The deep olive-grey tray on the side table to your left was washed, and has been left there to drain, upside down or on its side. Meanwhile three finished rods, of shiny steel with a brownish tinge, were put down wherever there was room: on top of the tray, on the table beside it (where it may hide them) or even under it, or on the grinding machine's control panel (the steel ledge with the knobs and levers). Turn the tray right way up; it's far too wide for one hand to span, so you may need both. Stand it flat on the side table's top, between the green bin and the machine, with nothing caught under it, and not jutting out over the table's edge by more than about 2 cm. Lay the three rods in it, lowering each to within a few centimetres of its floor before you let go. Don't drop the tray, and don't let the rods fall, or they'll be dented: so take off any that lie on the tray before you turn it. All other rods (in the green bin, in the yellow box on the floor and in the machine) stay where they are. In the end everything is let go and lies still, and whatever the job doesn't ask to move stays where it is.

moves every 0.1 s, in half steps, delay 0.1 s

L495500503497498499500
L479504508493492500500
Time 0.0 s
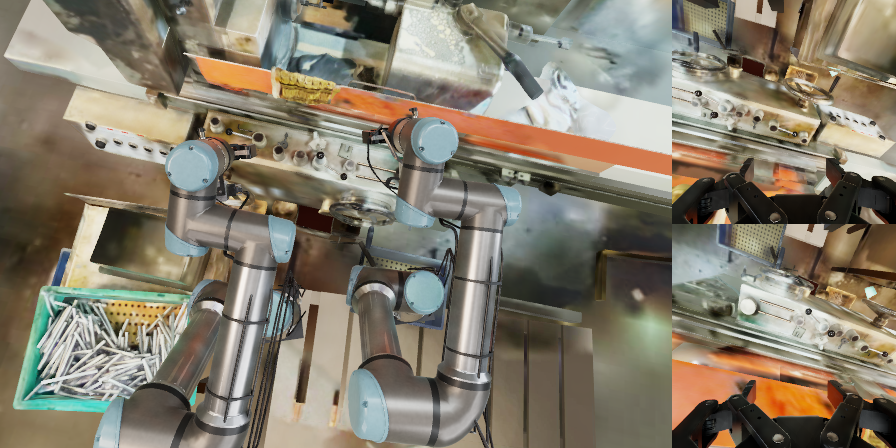C576 R545723361493587549401499487088 L449723348497587549400502491088

L454508516486482497500
L421514527476468496500
L384524536467456492500
L345536541459442487500
L301552539454432481500
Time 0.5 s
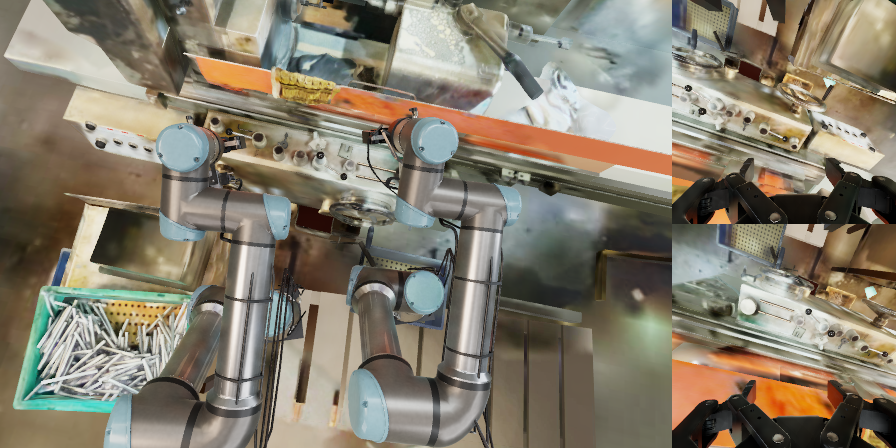C576 R545723361493587549401499487088 L438725351493592538403502476088

L262572528448422476500
L304560516459438478500
L276578498458432474500
L252596473459426467500
L298582473467440473500
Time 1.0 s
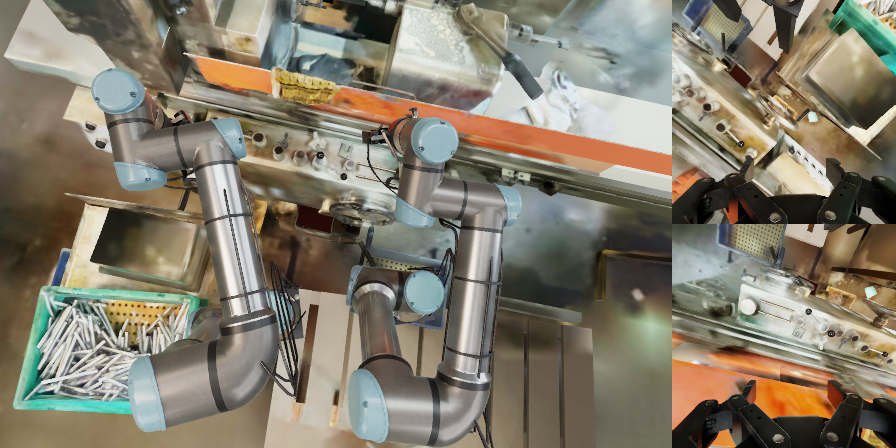C576 R545723361493587549401499487088 L406735355495599513418503443088

L266604446466432467500
L246624413465426462500
L294602424473440467500
L276622390473432463500
L339590413481450472500
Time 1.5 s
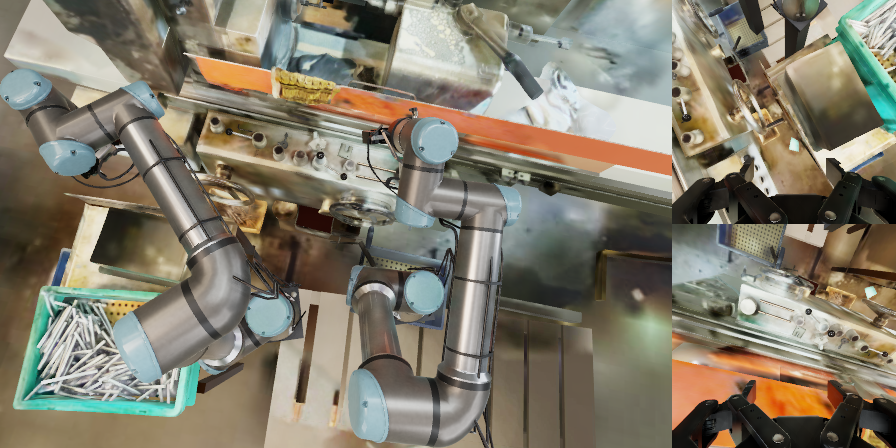C576 R545723361493587549401499487088 L372751346511599496443503418088

L323610383480444468500
L317624356481440465500
L353602378485450472500
L352612361486448469500
L369610357488450470500
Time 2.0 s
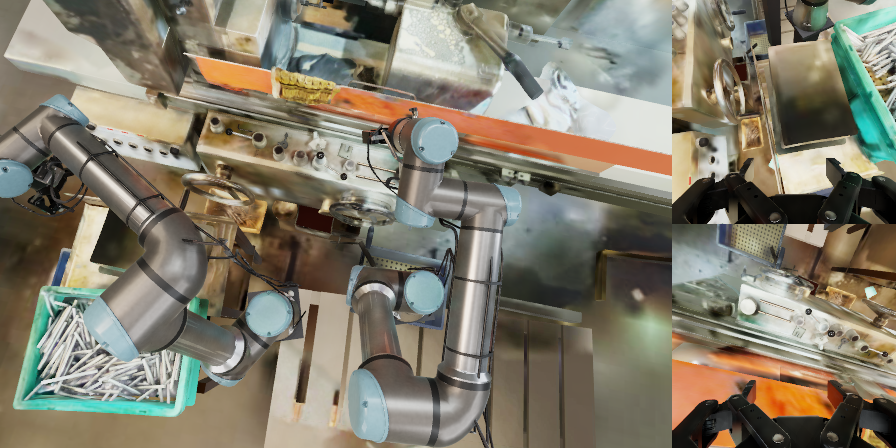C576 R545723361493587549401499487088 L346767328529595492469501405088

L384604362491454473500
L410584386494464478500
L441558421496476486500
L466534453499486491500
L482518474500492496500
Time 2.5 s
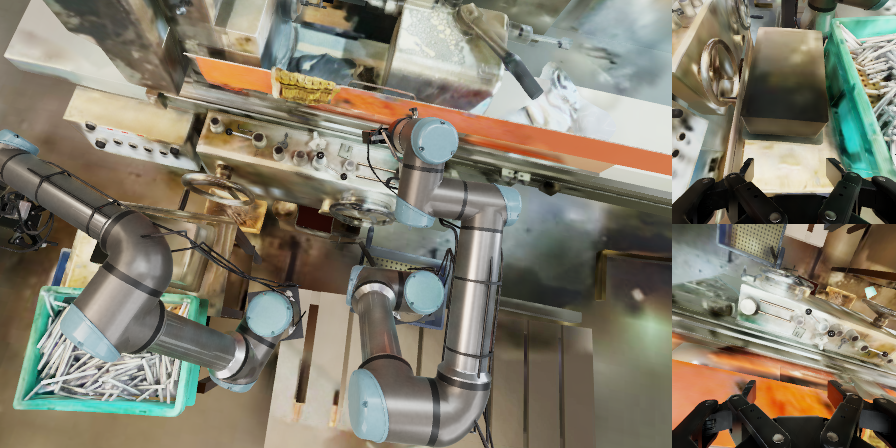C576 R545723361493587549401499487088 L332780311541591495488500401088

L490508487
L494504494
L496502498
hold
hold
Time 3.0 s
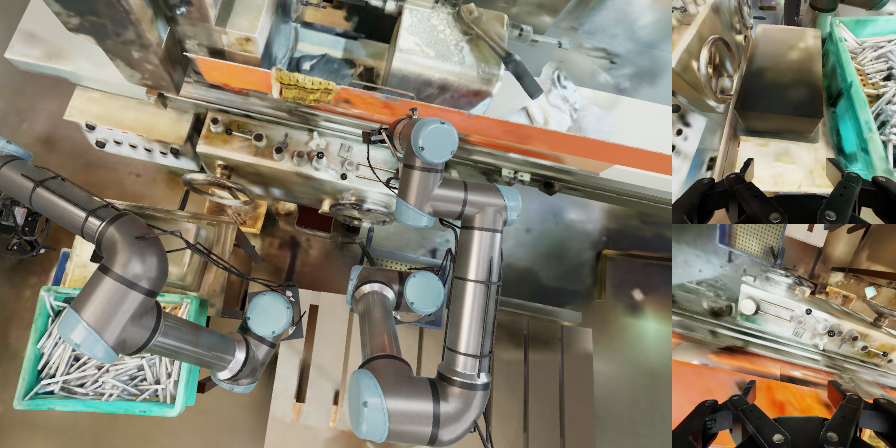C576 R545723361493587549401499487088 L331781309542591496490500400088

hold
L501520502
L506568506
L514634508
L529696508
L545732505
L556734499
L555694495
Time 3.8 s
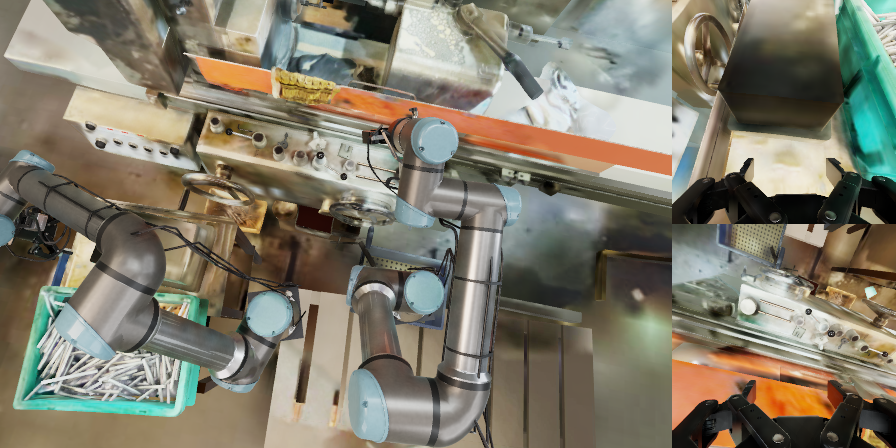C576 R545723361493587549401499487088 L334805310542591496490500400088

L544634495
L530582496
L517542497
L509522499
L504510500
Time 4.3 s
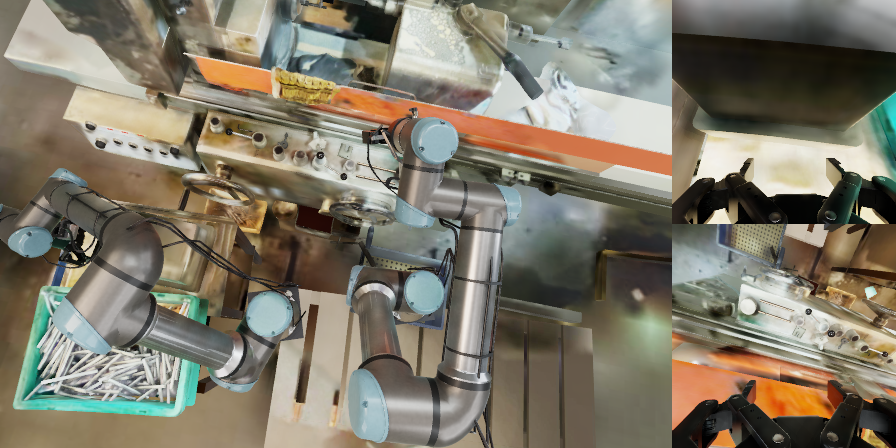C576 R545723361493587549401499487088 L339821309542591496490500400088

L503504501
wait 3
L510502501
L518504499
L528504497
L535502493
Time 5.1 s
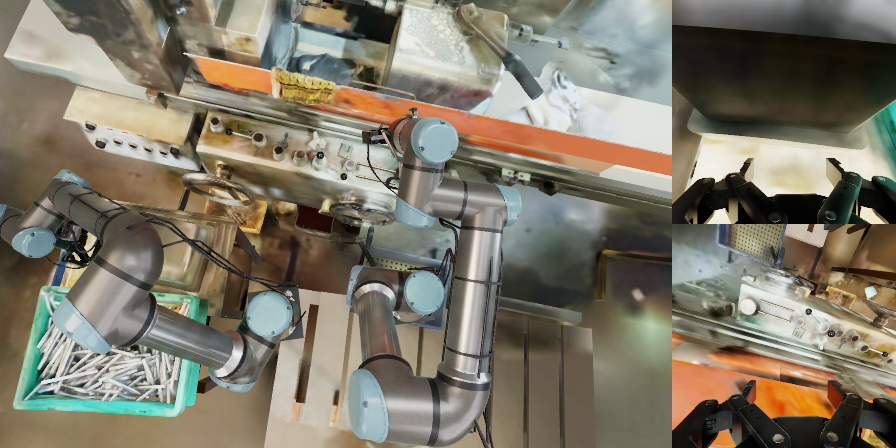C576 R545723361493587549401499487088 L341823309542590496490500400088

L541500491
L545500489
L536498490
L536498490
L538498489
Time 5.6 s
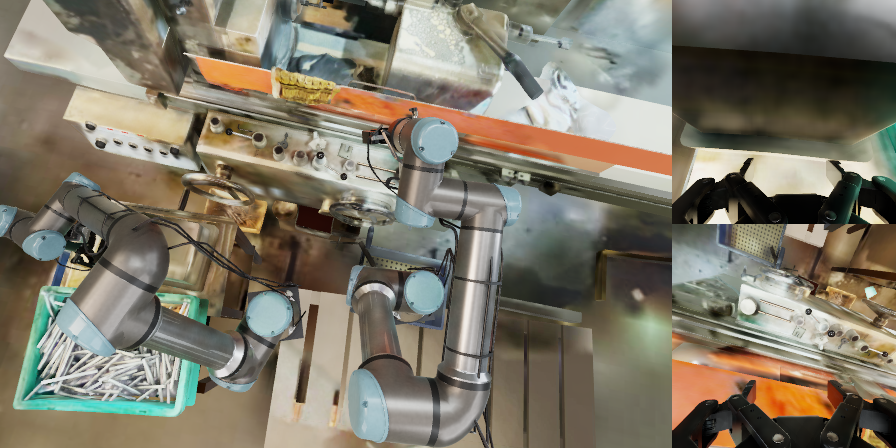C576 R545723361493587549401499487088 L347823308542591496490500400088

L539498488
L543496486
L544496485
L544496485
L546496484
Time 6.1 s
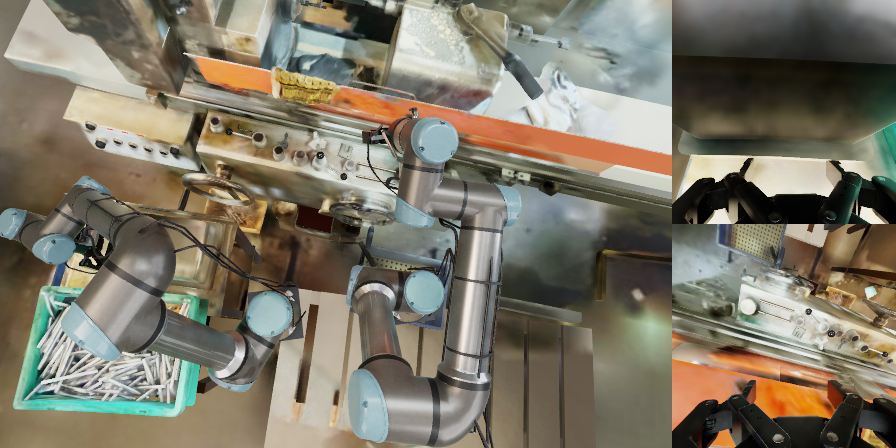C576 R545723361493587549401499487088 L353823306542591496490500400088

L541498487
L541498487
L541498487
L543498486
L543496486
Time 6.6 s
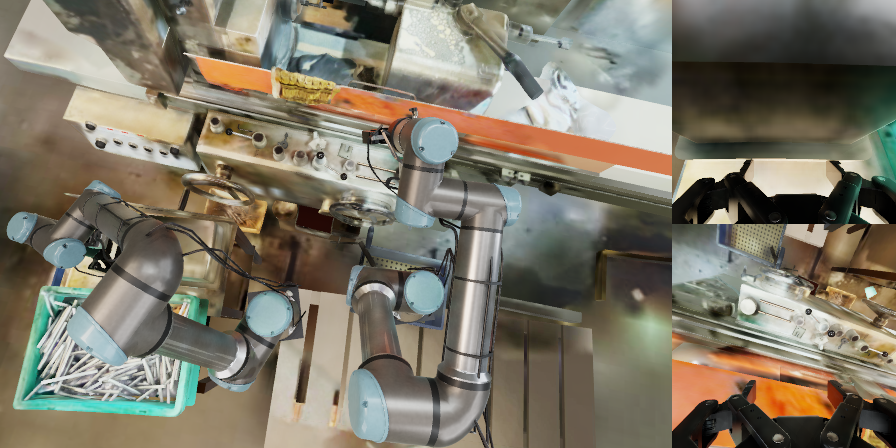C576 R545723361493587549401499487088 L360823304542591496490500400088

L541496487
L538496489
L533498489
L530498491
L527498491
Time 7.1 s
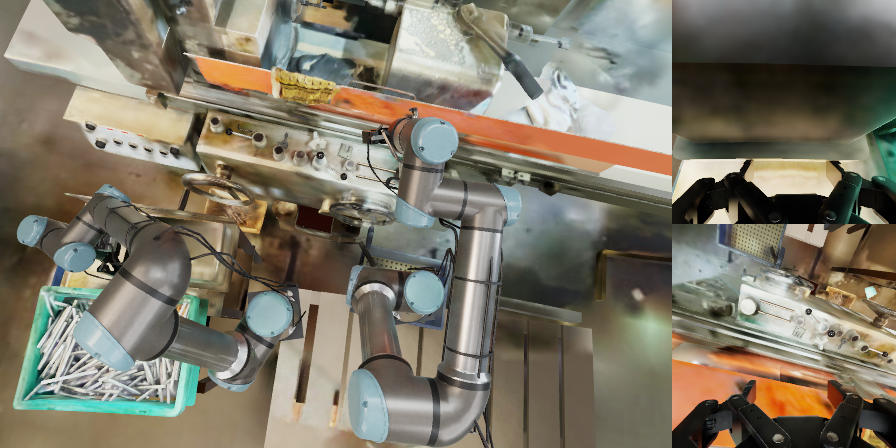C576 R545723361493587549401499487088 L366823302542591496490500400088

L525498492
L521498492
L516498495
L510496497
L497486499500500500460
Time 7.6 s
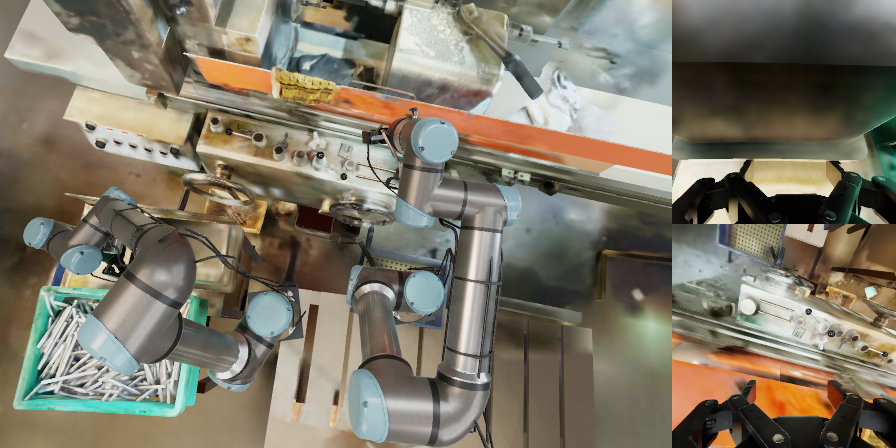C576 R545723361493587549401499487088 L369823301542591496490500400088

L488478500500500500460
L480468503500500500460
L476464503
L479472501500500500471
L486480499500500500486
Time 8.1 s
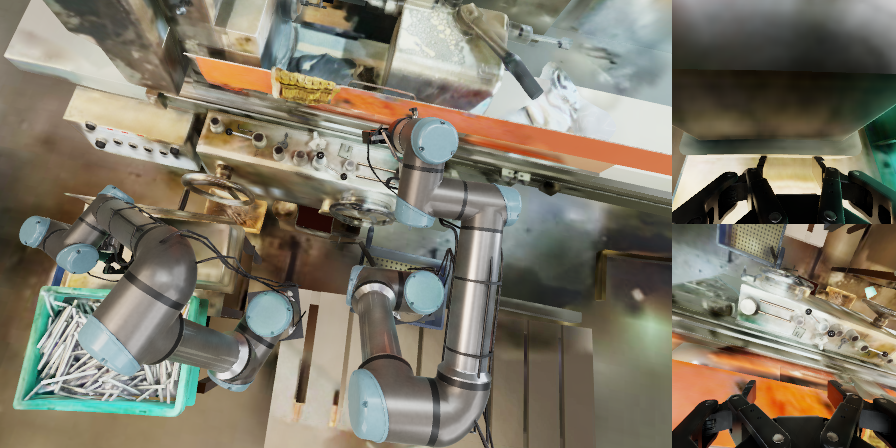C576 R545723361493587549401499487088 L367820301543590496490500400047

L490486499
L495492499
L497494499
L497496499
L497496499
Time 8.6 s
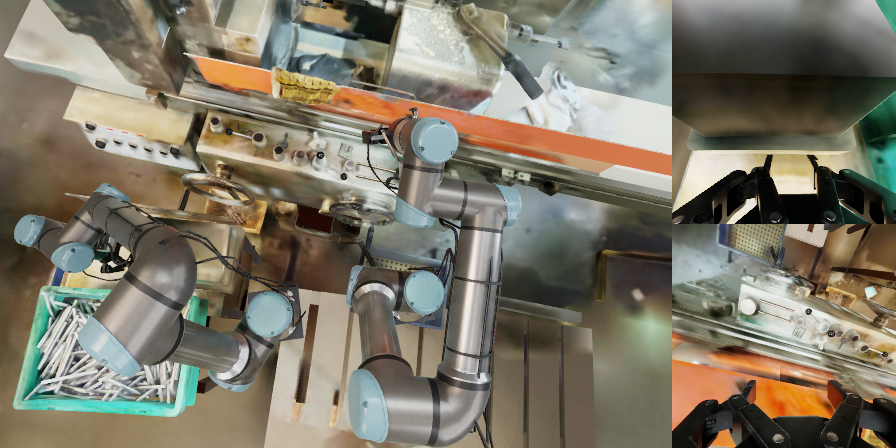C576 R545723361493587549401499487088 L366818301543590496490500400045

L497496499
L497496499
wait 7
L498498501502500499500
L489486505511500495500
L474464507523500491500
L457440510538500486500
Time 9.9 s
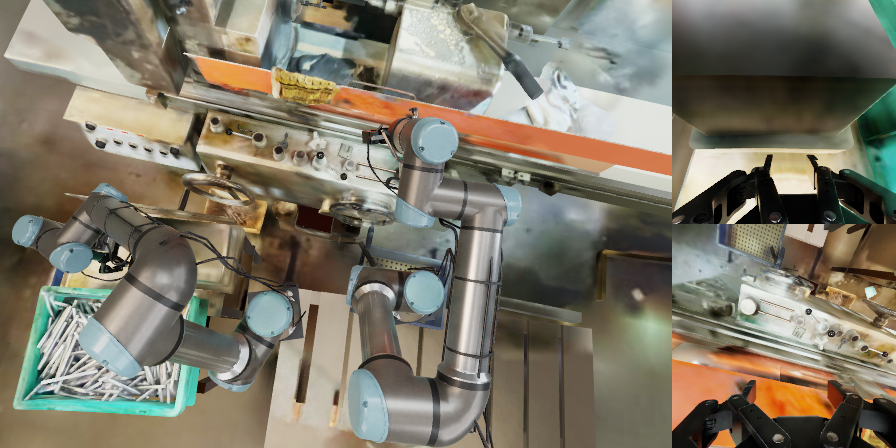C576 R545723361493587549401499487088 L365817301543590498490503401045

L437412508552500482500
L416384504567500483500
L396356498581498486500
L377332486590496494500
L361314472595492503500
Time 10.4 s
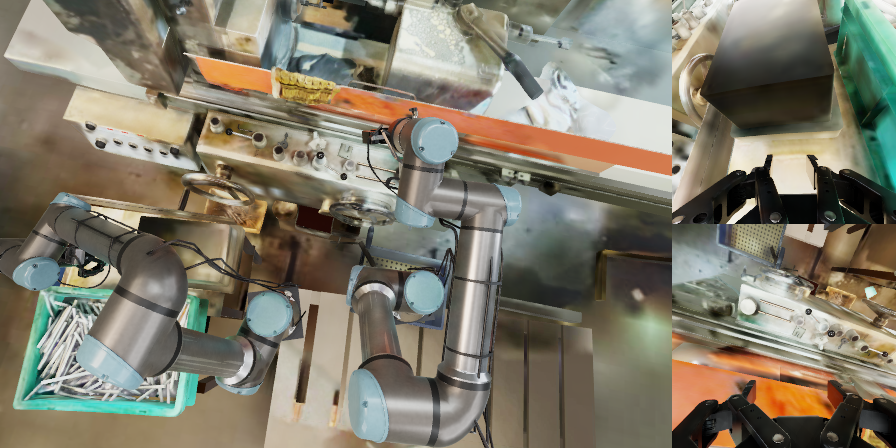C576 R545723361493587549401499487088 L354801302551582526492535407045

L354302456597490513500
L351298441594486520500
L359304429587484527500
L372320424576482529500
L394348429562484528500
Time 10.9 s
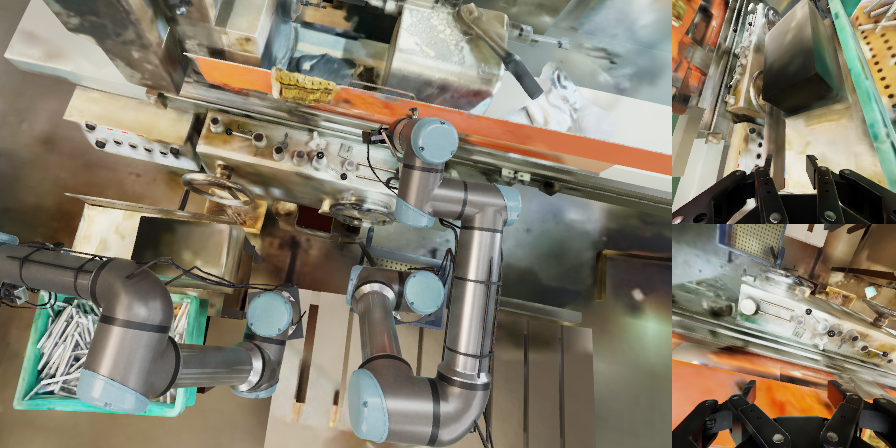C576 R545723361493587549401499487088 L332771295542563565492574433045

L420386441546486521500
L448426461528490516500
L469458477517494508500
L486480488508496505500
L492492495
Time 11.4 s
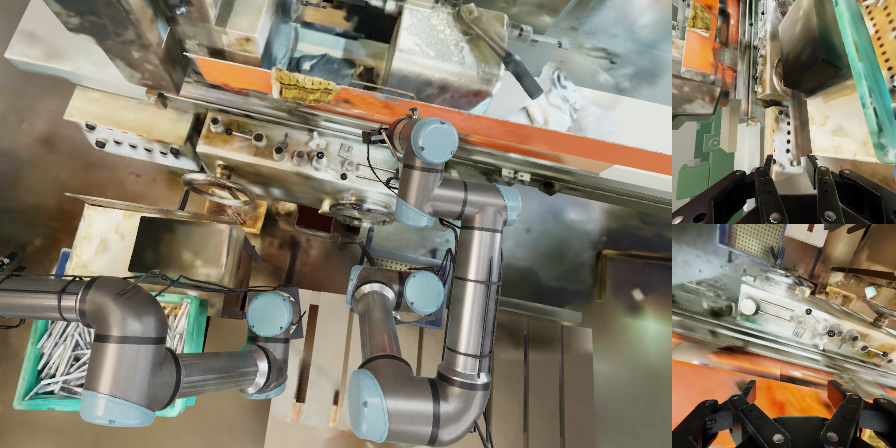C576 R545723361493587549401499487088 L323757288532554578488584447045

L496498498
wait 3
R490506499498500504500
R462526495488498512500
R420554488474498527500
R370586471456498543500
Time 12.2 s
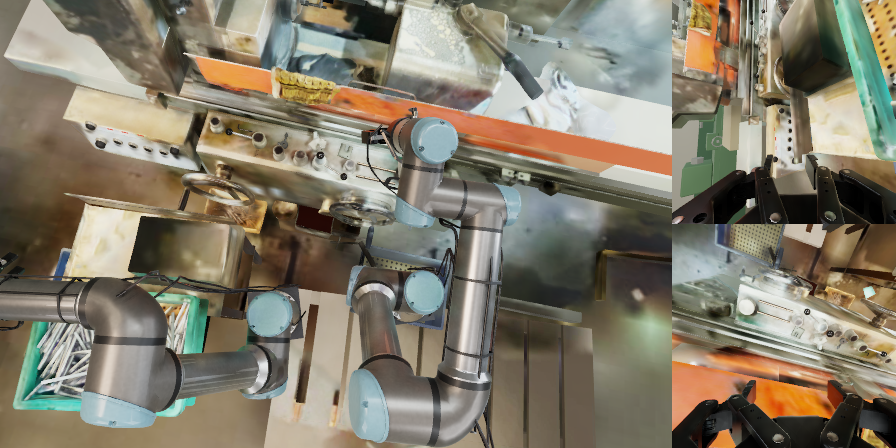C576 R543724361490587547401496487088 L322757287531553579488584448045

R320614446437500557500
R277632414414506566500
R315606423427506554500
R296606392408510553500
R281600359392516549500
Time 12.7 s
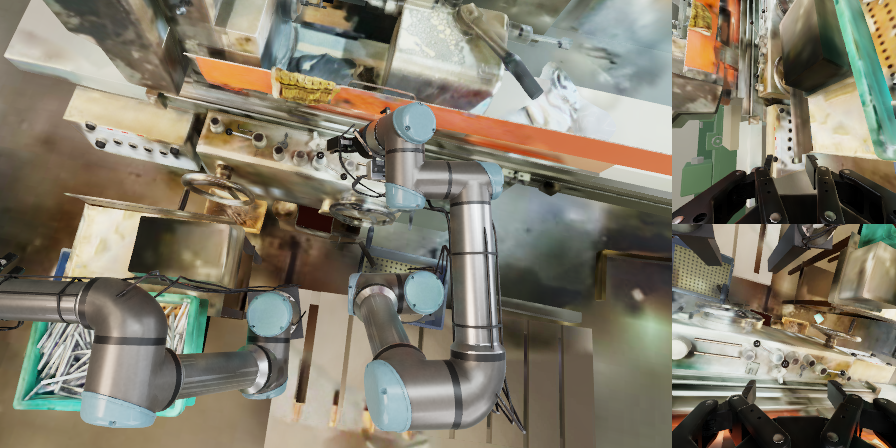C576 R515741352464592516407464495088 L322757287531553579488584448045

R324576380409514539500
R307572348390520534500
R301562324373524526500
R343544354397520518500
R335538333380524510500
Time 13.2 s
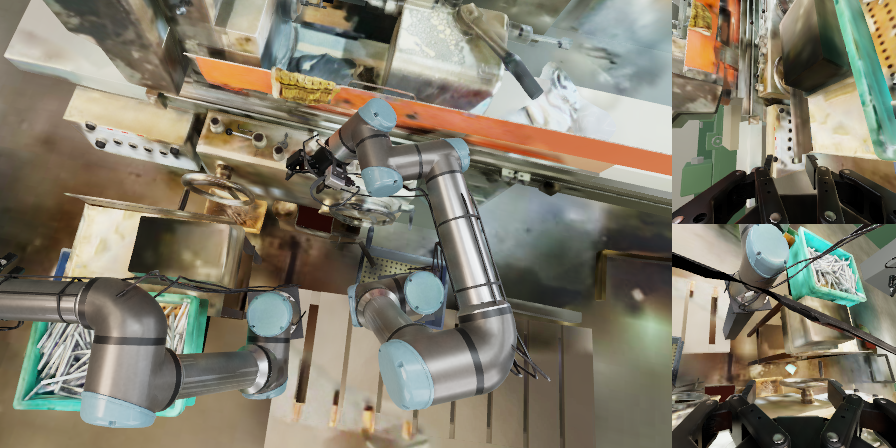C576 R485752330445578471417452529088 L322757287531553579488584448045

R339528324370528497500
R335524313358532486500
R339520312352532473500
R353518327359530464500
R375518352373526460500
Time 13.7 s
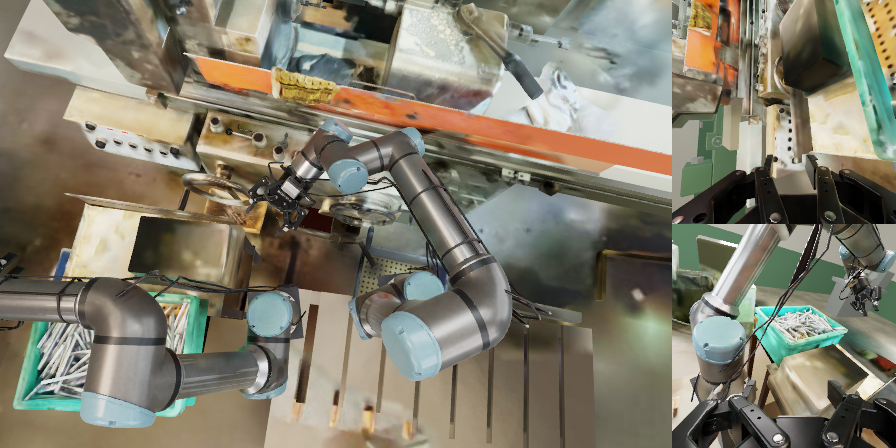C576 R461756304440547435423489563088 L322757287531553579488584448045

R399516381396520460500
R429514414425514469500
R455510445452510478500
R474508469471506487500
R488504484484502493500
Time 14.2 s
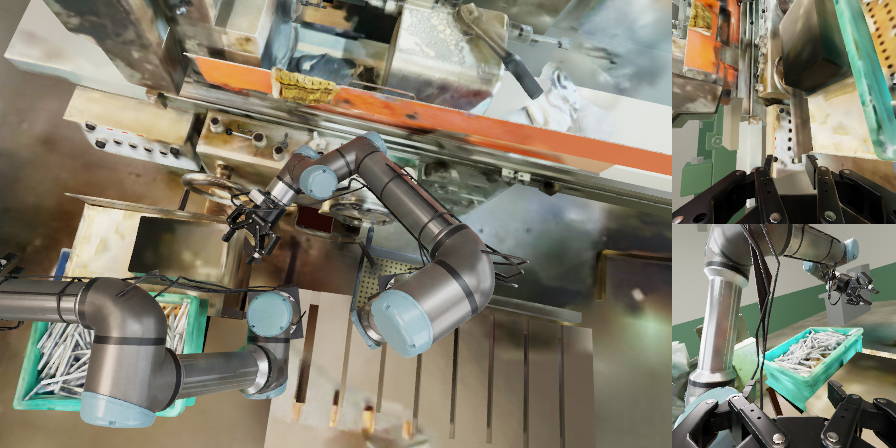C576 R449758289440525425431530566088 L322757287531553579488584448045

R493504492492502495500
R498502497
hold
R497500499495514508500
R497500499490526515500
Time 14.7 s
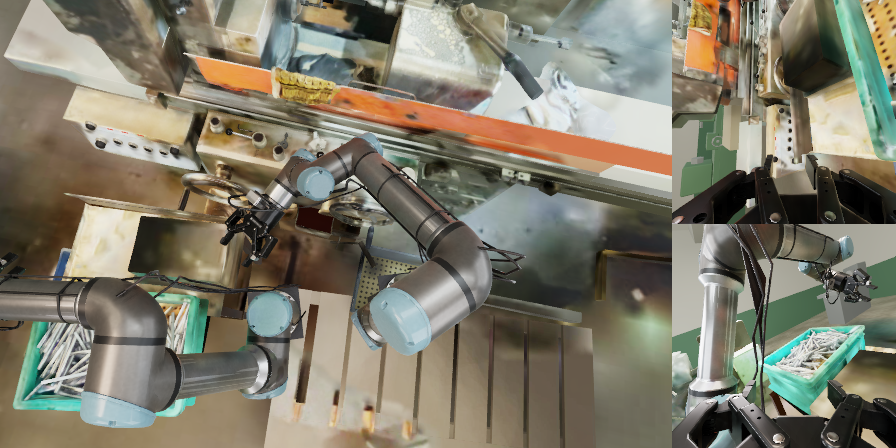C576 R448758289439524424432533565088 L322757287531553579488584448045

R497498502488538523500
R498498504484548528500
R498496504484552531500
R498496504484554531500
R499496505484556531500
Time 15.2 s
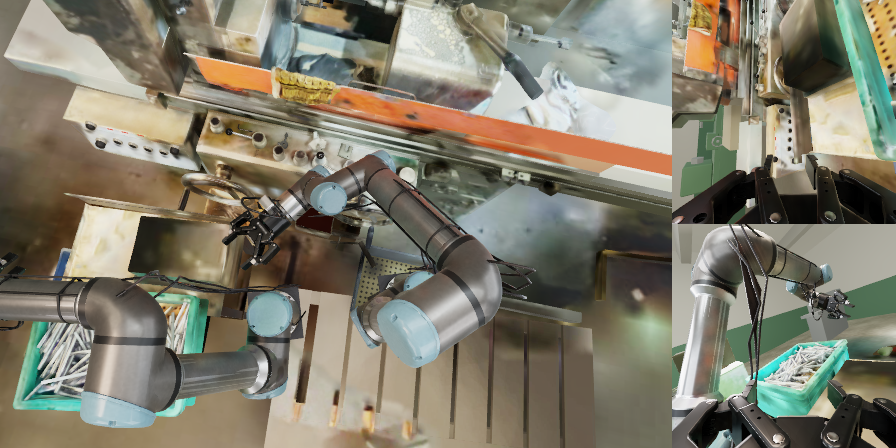C576 R448758289422510438443530577088 L322757287531553579488584448045

R499498505484556531500
R500498507482556532500
R500498507482556532500
R501498506482556532500
R502498503482556532500
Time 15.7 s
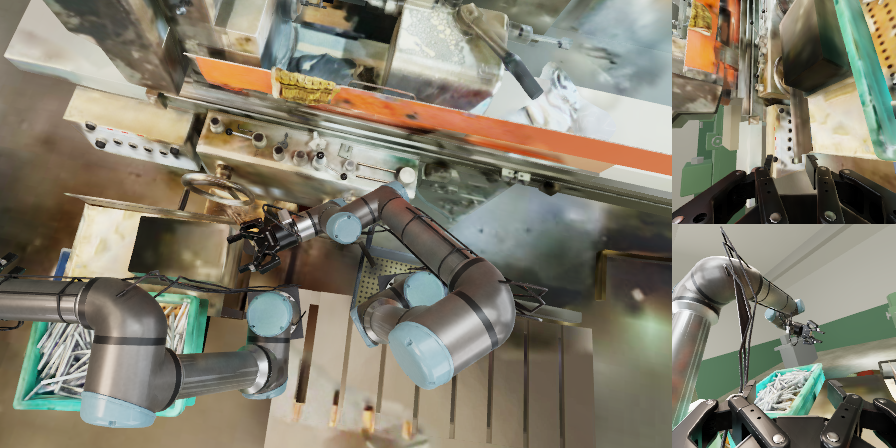C576 R447757290407491464463530588088 L322757287531553579488584448045

R502498503487542524500
R504500502490530515500
R503500501495516508500
R503500501498508504500
R500512504490504499500
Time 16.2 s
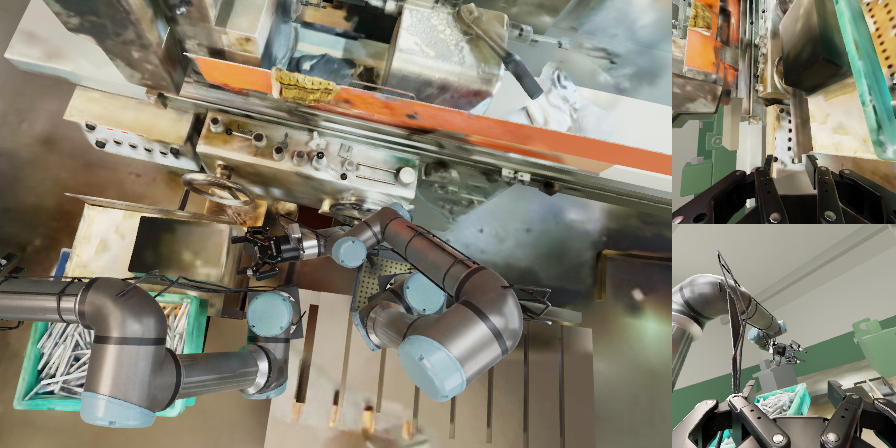C576 R447757290404480481476532592088 L322757287531553579488584448045

R494542518469504491500
R488588533436506480500
R485644549401510469500
R487700555372516459500
R497744553352522452500
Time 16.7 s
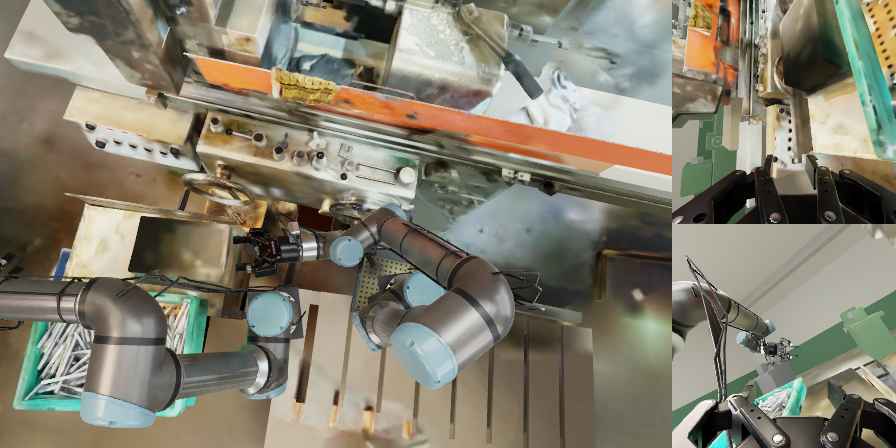C576 R446769295402484490482559579088 L322757287531553579488584448045

R501702537380520461500
R515716524377524460500
R525714510385526460500
R533708501390526462500
R533674496410524468500
